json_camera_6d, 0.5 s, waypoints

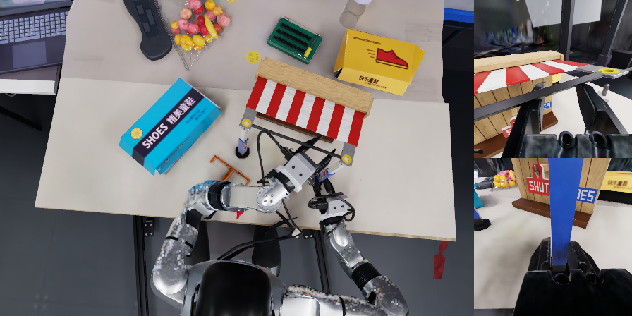R 229 54 867, -18 -90 39, 98 -18 4, 18. L 191 -27 685, 75 -65 15, 67 73 -14, 36. Camera 919, 1 -19 -98
{"right": {"position": [0.229, 0.054, 0.867], "rotation": [-0.035, -0.389, -0.921, 0.984, -0.175, 0.036], "gripper": 0.018}, "left": {"position": [0.191, -0.027, 0.685], "rotation": [0.020, -0.204, -0.979, 0.666, 0.733, -0.139], "gripper": 0.036}}

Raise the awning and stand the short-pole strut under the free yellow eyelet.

{"right": {"position": [0.231, 0.048, 0.868], "rotation": [-0.033, -0.389, -0.921, 0.985, -0.171, 0.037], "gripper": 0.003}, "left": {"position": [0.191, -0.027, 0.683], "rotation": [0.011, -0.205, -0.979, 0.665, 0.732, -0.146], "gripper": 0.035}}
